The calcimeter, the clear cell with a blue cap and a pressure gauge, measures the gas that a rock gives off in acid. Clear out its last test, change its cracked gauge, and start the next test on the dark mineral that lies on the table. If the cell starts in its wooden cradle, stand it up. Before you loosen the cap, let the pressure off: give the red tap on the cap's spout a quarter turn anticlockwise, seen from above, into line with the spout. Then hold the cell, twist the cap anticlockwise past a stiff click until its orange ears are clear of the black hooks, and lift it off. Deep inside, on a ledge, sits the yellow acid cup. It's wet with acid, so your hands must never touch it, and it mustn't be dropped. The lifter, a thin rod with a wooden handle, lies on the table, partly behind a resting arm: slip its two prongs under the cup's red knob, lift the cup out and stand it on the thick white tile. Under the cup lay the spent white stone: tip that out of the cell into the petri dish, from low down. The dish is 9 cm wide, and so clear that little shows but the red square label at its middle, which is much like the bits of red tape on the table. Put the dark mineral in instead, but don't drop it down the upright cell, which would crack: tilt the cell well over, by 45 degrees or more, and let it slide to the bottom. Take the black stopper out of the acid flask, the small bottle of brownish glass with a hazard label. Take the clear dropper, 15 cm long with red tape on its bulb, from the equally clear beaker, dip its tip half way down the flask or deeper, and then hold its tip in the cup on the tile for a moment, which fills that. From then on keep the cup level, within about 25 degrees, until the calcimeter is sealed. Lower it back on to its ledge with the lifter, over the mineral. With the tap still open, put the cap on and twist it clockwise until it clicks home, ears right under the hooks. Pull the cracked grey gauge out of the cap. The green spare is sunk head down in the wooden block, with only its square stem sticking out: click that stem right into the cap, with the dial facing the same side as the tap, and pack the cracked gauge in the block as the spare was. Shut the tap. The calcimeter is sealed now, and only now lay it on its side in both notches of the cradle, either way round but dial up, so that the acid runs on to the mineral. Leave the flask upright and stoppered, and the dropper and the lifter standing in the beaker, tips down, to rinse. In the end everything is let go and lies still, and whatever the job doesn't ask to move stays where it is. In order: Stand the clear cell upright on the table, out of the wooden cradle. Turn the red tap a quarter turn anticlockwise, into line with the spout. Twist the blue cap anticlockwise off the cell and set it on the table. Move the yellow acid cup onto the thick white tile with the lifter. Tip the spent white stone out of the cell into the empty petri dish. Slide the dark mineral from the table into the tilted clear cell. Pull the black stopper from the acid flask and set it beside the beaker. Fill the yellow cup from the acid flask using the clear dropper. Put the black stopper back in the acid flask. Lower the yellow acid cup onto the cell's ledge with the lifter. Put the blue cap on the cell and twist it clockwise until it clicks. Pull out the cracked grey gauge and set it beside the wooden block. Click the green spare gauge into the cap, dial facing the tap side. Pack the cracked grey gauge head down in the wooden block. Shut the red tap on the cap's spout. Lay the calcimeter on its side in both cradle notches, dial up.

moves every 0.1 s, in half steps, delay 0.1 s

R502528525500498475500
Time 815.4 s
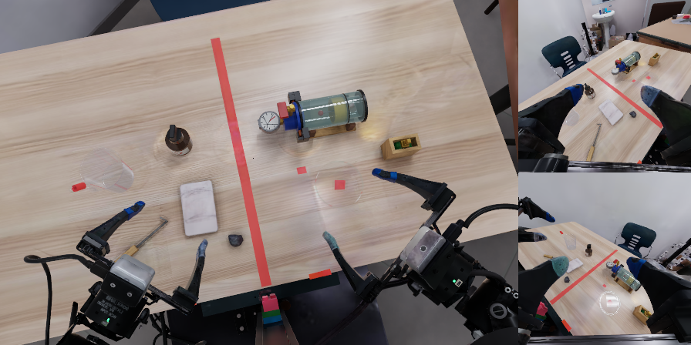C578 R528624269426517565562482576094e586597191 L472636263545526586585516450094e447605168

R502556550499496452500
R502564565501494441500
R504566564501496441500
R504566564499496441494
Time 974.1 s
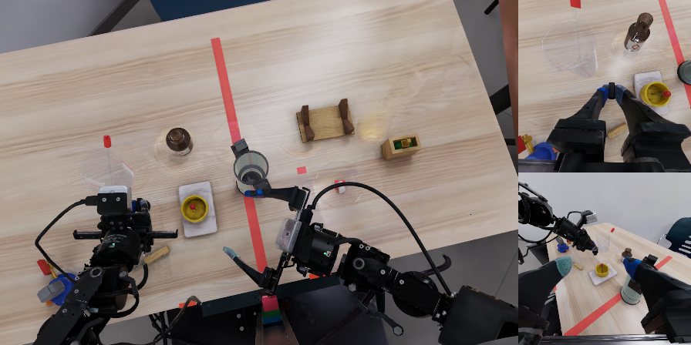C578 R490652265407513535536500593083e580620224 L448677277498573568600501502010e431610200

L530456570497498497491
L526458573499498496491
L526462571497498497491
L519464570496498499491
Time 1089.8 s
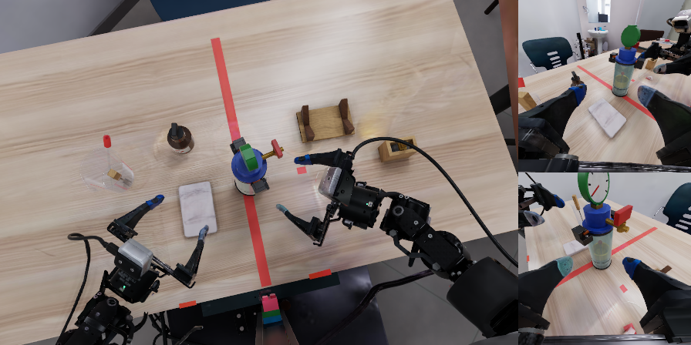C578 R510669284410530532534501594081e580620229 L471661270555507583584500445084e432612200

R501520508500494500500
R504508499
R501506497
R501504496
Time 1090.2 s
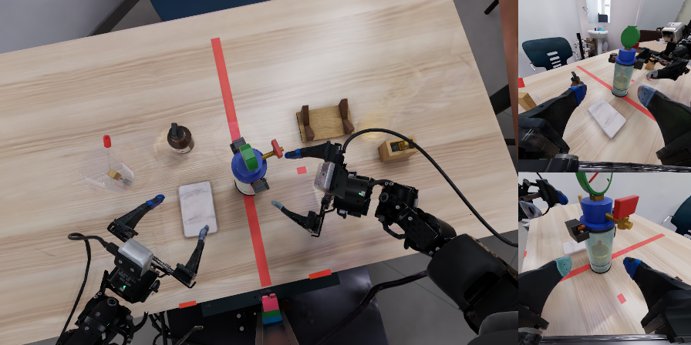C578 R508672286408527527528500596082e574622236 L471661270555507583584500445084e432612200

R501502496
hold
R483506506
R463512510502498499500
R469508508
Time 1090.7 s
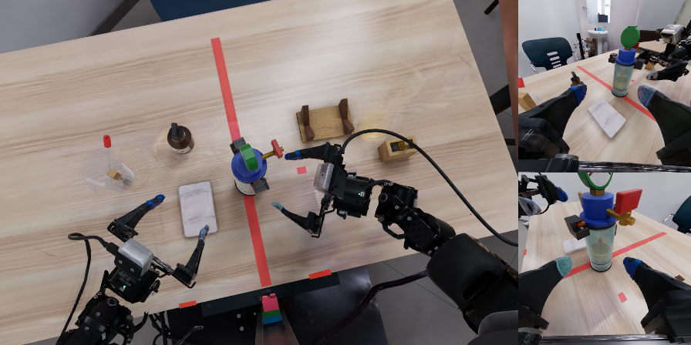C578 R507673286408528526527500596082e573622236 L471661270555507583584500445084e432612200

R473508509
R476512510
R470508512501500497500e482500523
R478504505e494496519
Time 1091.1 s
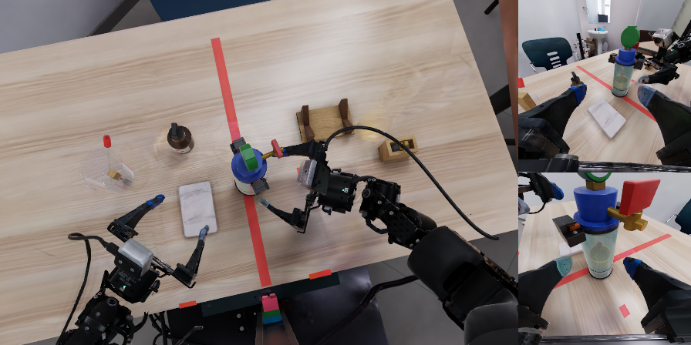C578 R501675287407528525526500596082e568624239 L471661270555507583584500445084e432612200

R487504506501500497495
R487506506499502498495
R485506507
R482504504
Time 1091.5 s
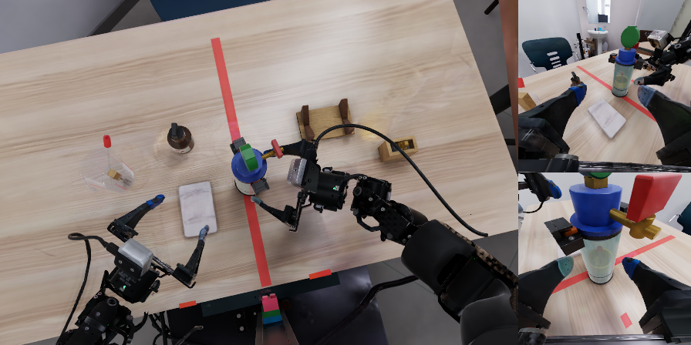C578 R498676288408529525526499597079e567623242 L471661270555507583584500445084e432612200

R485506505
R485504507
R487502506
R495502504502500499460e498496513
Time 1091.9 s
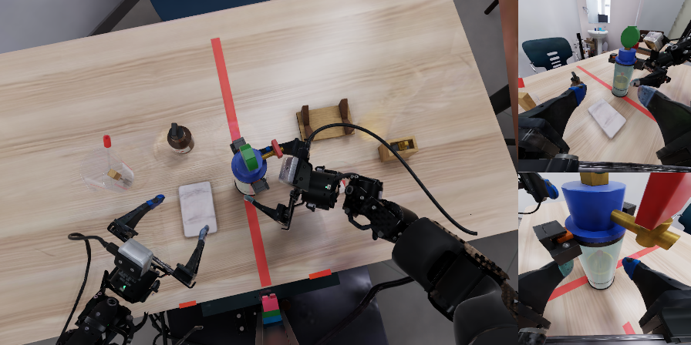C578 R495677289408529525526500596078e564624243 L471661270555507583584500445084e432612200

R498502501502498499460e501496510
R498500501500498500460
R501500502500500500460
R501500502500500500460
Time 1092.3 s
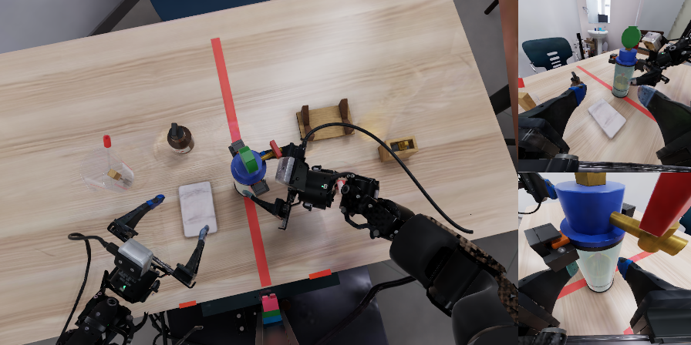C578 R494677288407529525525499597060e564624244 L471661270555507583584500445084e432612200

R501500502500500500460
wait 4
R507460508503504495490
R511420515506506487490
R521410527516506478490
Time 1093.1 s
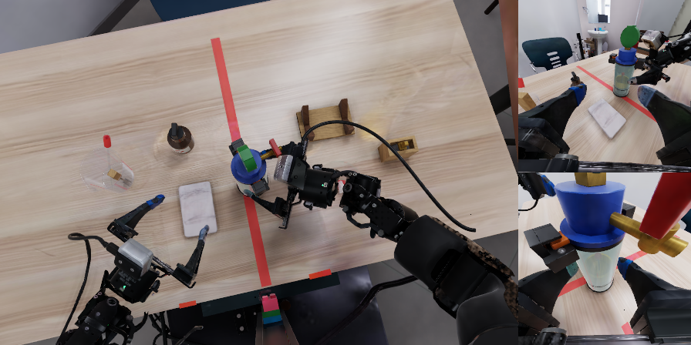C578 R497676289410537525526498596060e567623243 L471661270555507583584500445084e432612200

R515408537523504475490
R513424538524504471490
R520448534523504467490
R524458534522504465490
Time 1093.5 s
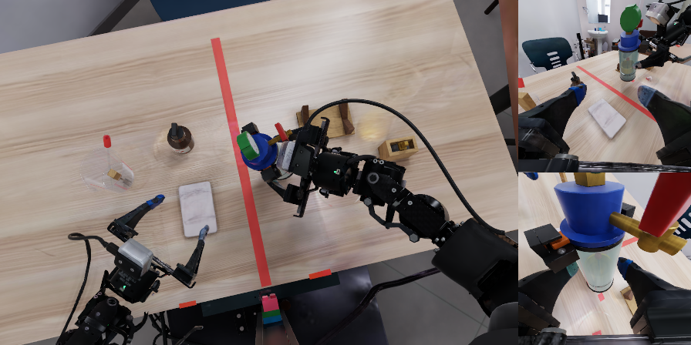C578 R505667295425557534527480594060e578618241 L471661270555507583584500445084e432612200

R522456541522506465490
R523458543522508463490
R522462541522506463490
R521468537522506463490
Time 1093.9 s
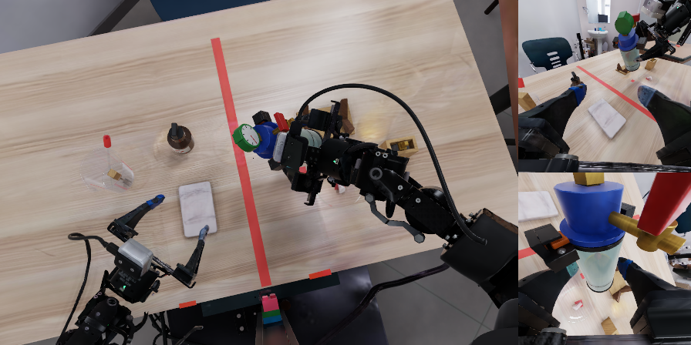C578 R514664302451575545521460589060e579616244 L471661270555507583584500445084e432612200

R523474539521506461490
R528478539520506460490
R521478539521506461490
R526484540520506460490
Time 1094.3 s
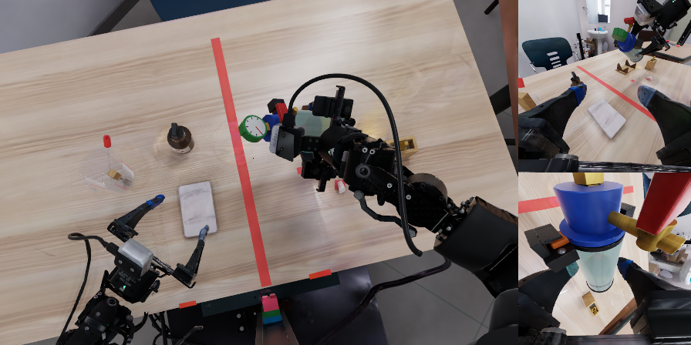C578 R522663308477580555511446584060e577615247 L471661270555507583584500445084e432612200

R531490542518504458490
R539498546517504456490
R541500547519506456490
R532516538515506463490
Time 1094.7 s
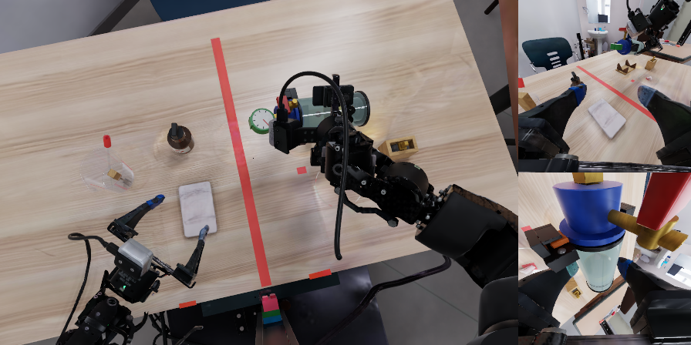C578 R530664315503577563494437577060e572616252 L471661270555507583584500445084e432612200

R523530530512504473490
R510538518508502487490
R502538512505500496490
R495518510
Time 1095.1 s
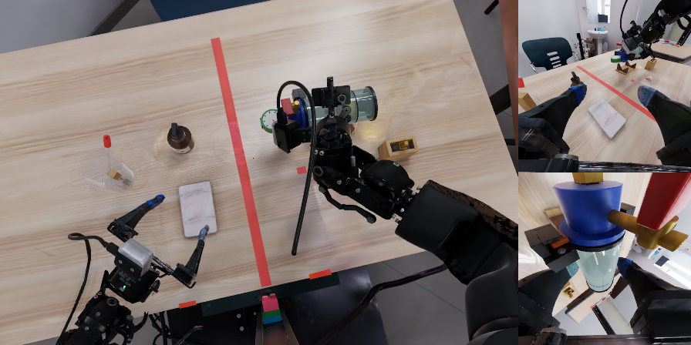C578 R535672319517573567485435575060e567617253 L471661270555507583584500445084e432612200

R496500508
R495488510507500502490
R495486510507500502490
R495488510507500502490
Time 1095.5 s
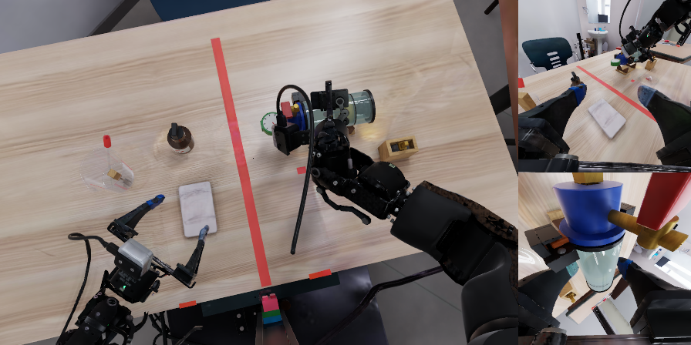C578 R535675319517573566485435575060e566618253 L471661270555507583584500445084e432612200

R494488508
R494490506
R495492504
R497494505
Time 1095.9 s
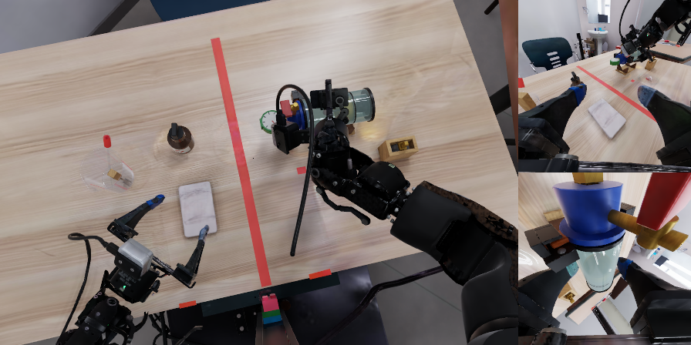C578 R534674319517572568485434574060e566618253 L471661270555507583584500445084e432612200

R499496504
R501498504
R501498502
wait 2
R501514502503502501490
R499526503
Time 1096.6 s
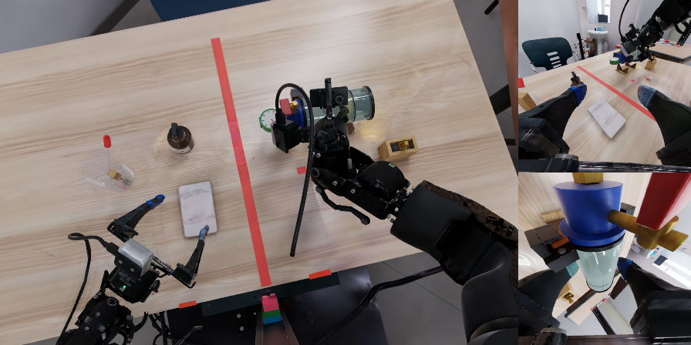C578 R534673321517570569486432572060e565618253 L471661270555507583584500445084e432612200

R499528498501500502490
R503528495
R503524497503500501490
R503524495
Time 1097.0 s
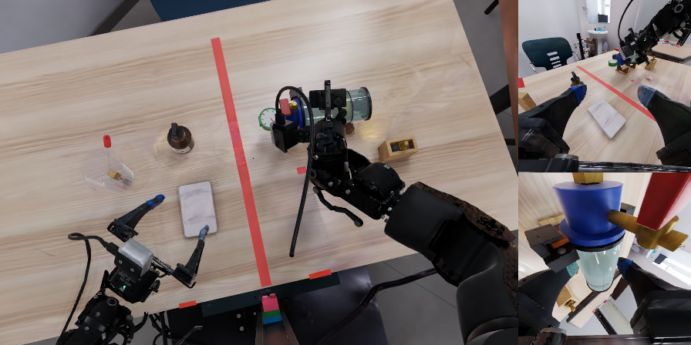C578 R534677321516569570488431571060e564618253 L471661270555507583584500445084e432612200

R500522494
R500520494
R500522494
R500522494
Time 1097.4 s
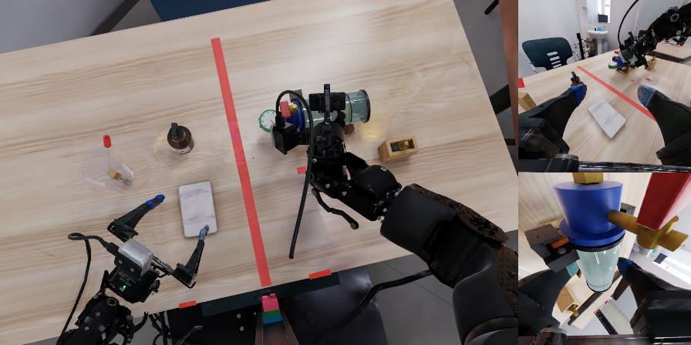C578 R534680321516569571488430570060e562619253 L471661270555507583584500445084e432612200

R502516493
R503510495
R501506496
R501506496
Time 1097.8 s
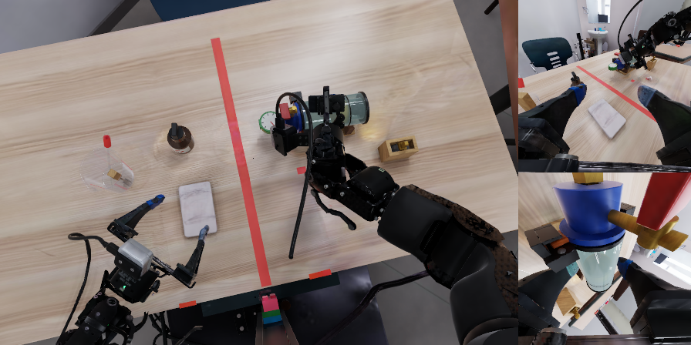C578 R534681321516569571488430571060e561619253 L471661270555507583584500445084e432612200

R498506494
R498506494
R499506496
R501504497
hold
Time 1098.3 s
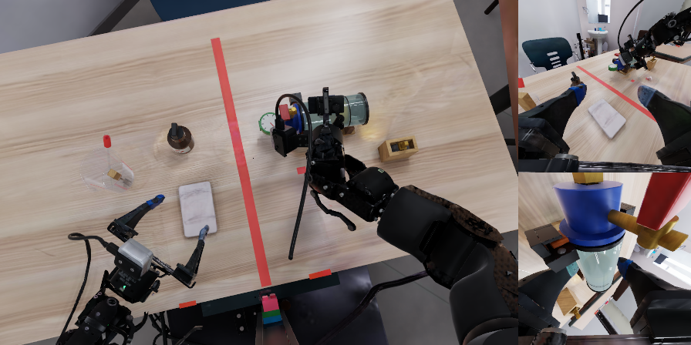C578 R534682321516569571488430571060e561619253 L471661270555507583584500445084e432612200

hold
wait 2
R499500498500500500518
R499500498500500500518
R499500498500500500516
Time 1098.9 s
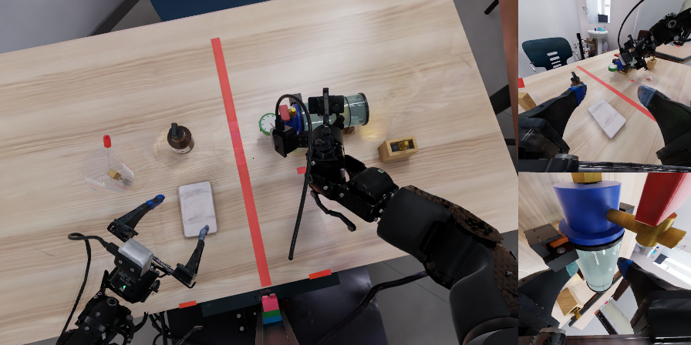C578 R534682321516569571488430570068e561620253 L471661270555507583584500445084e432612200

R503506495
R503506495
R503504495
R501504497
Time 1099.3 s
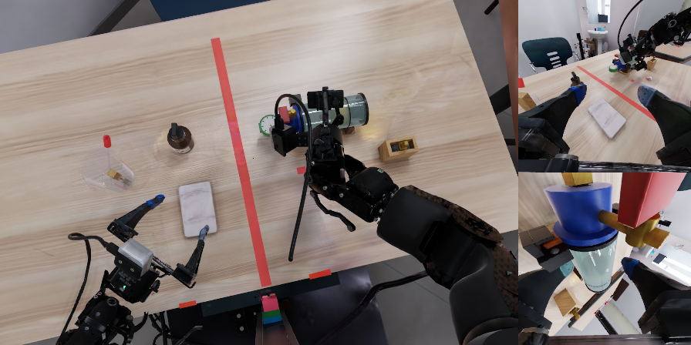C578 R534681321515568572488429570076e561620253 L471661270555507583584500445084e432612200

hold
hold
R497484480
R492466465
R484452457
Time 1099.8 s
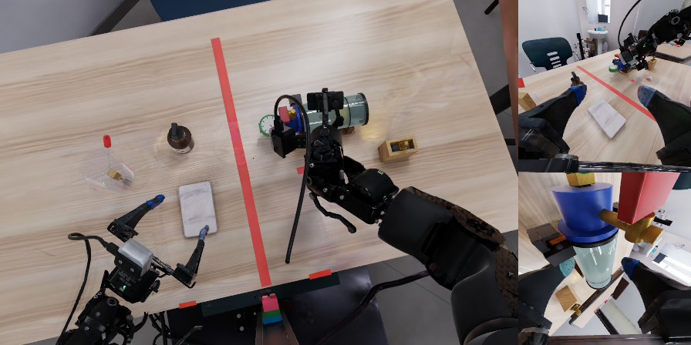C578 R533679319516568571488430570076e563620252 L471661270555507583584500445084e432612200

R486444458
R484426459
R484410457
R487438475
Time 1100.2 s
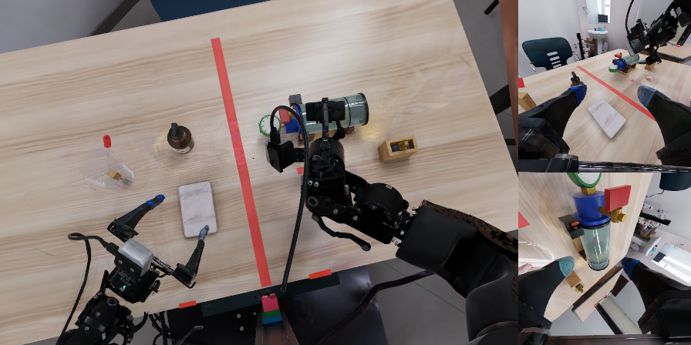C578 R532668310517569570488431571076e569619249 L471661270555507583584500445084e432612200

R491476492
hold
hold
hold
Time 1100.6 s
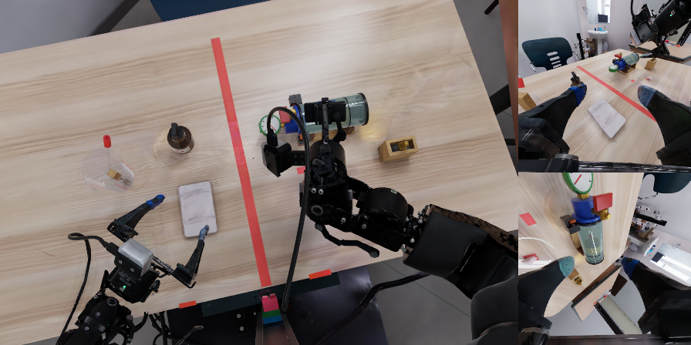C578 R530662308515569571488430570076e570619248 L471661270555507583584500445084e432612200

hold
hold
hold
hold
hold
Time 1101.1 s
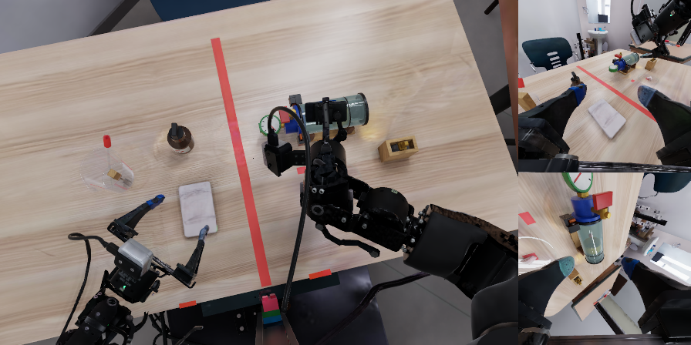C578 R530662308515569571488430570076e571619248 L471661270555507583584500445084e432612200

hold
hold
hold
hold
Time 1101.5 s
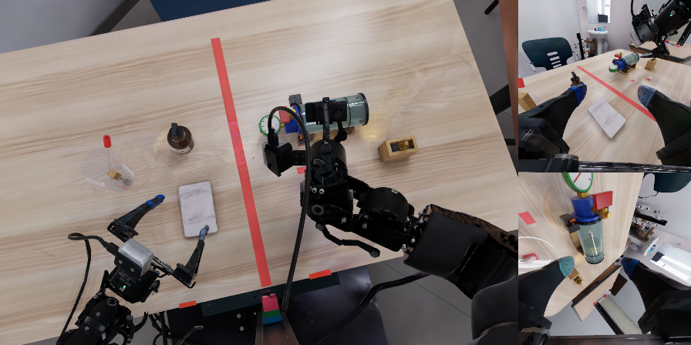C578 R530662308515569571488430570076e571619248 L471661270555507583584500445084e432612200

hold
hold
hold
hold
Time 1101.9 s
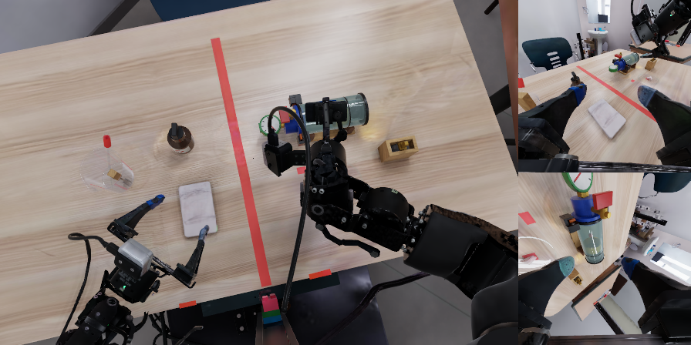C578 R530662308515569571488430570076e571619248 L471661270555507583584500445084e432612200

done
